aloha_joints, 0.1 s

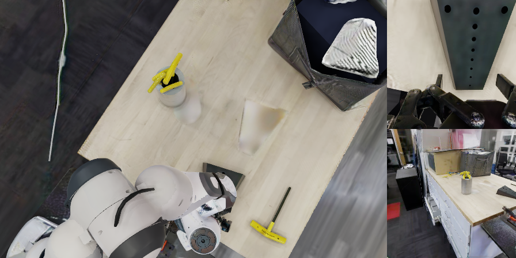R joints -3 26 -22 -150 103 165 40, 298 -210 21, 20 3 -98, 24 -97 2, 88. Camera 280 -167 1435, 17 11 -98, 52 -86 -1
[-0.055, 0.447, -0.375, -2.619, 1.802, 2.872, 0.701, 1.00]

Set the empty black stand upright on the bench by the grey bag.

[-0.075, 0.481, -0.372, -2.591, 1.797, 2.838, 0.698, 0.95]
